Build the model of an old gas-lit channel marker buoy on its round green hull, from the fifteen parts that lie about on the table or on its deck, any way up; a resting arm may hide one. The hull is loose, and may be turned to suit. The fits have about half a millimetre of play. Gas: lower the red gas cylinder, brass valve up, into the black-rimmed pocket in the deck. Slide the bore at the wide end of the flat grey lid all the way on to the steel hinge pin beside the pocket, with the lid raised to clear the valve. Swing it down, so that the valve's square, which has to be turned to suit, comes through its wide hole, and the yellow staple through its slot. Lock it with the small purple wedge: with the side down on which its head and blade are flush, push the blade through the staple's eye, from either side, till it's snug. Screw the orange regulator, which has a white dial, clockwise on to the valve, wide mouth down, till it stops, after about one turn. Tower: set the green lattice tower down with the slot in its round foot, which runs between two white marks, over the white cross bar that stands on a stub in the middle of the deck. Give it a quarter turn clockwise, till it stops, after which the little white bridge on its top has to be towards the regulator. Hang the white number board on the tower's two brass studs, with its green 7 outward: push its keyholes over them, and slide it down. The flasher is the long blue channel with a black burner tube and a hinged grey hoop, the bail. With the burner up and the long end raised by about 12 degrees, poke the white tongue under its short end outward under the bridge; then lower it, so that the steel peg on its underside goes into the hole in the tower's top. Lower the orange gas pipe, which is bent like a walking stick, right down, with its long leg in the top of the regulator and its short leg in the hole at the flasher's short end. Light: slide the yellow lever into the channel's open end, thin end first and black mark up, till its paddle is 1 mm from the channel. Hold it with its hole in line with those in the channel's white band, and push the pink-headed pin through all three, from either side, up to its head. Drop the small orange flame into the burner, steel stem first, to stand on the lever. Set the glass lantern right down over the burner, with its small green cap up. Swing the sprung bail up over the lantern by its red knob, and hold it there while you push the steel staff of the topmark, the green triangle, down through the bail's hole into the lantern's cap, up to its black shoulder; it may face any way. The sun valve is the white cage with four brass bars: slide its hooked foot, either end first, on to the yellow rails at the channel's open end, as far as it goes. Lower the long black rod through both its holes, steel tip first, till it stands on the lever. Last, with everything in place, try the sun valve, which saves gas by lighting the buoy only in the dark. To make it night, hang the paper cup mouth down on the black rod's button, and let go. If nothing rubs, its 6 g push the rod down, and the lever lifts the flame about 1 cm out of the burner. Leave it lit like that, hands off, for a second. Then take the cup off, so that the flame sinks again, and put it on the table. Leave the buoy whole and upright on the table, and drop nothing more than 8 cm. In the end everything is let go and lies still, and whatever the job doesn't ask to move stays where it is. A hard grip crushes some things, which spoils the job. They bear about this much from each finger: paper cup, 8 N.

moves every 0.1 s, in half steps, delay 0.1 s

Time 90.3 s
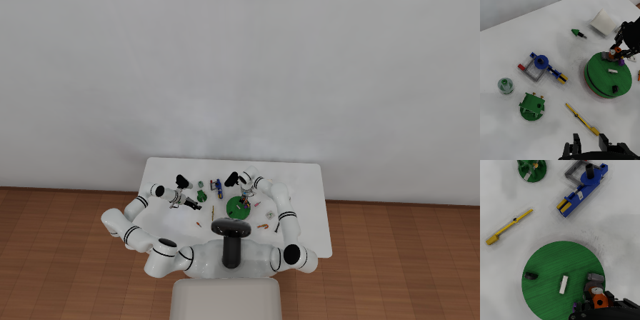C560 R506852381499600501552499586028e541747345 L442836368545589510567474430032e378747316

hold
hold
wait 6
R508474497500494502500 L498508512495486505514
R513450494503490504500 L498514525491472509514
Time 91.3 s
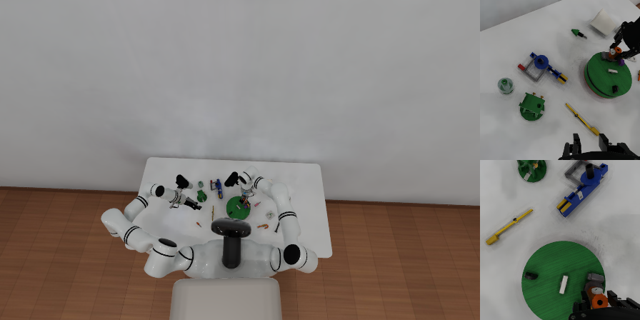C560 R506851380499600501551500586033e542747345 L441837368544589510569474433034e378747317

R534460495505480505500 L503514534494470511508
R549480491505470509500 L505514534494470513500
R557492487506470511500 L503514532496470513500
R557492487506470511500 L503514532496470511500
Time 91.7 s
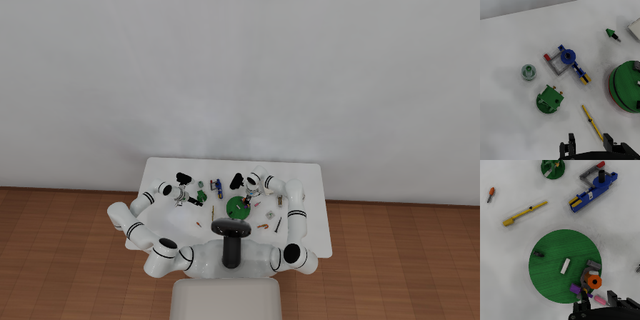C560 R512845378492600503535499594033e557741345 L440840374532594513586477454045e382746323

R554492486506470511500 L503516532496470511500
R553492488508470511500 L505516530498470512500
R554492486508470511500 L504516528498470510500
R554492486508472511500 L505516530498470510500
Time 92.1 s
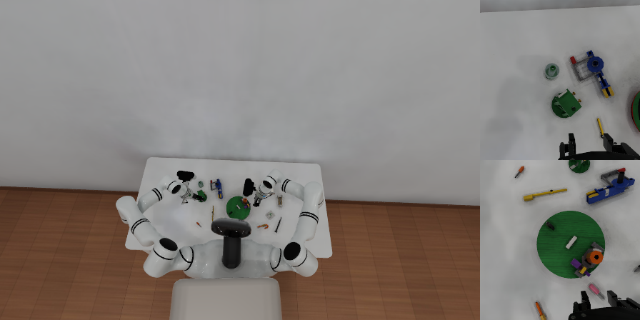C560 R522843375483598505510496599033e574739340 L440844381521596517596483478045e388747330

R554492484510474511500 L503516530500468510500
R554492484510472511500 L506516527500468510500
R554492482510472511500 L502518526500468510500
R556492483511474508500 L504516528502468510500
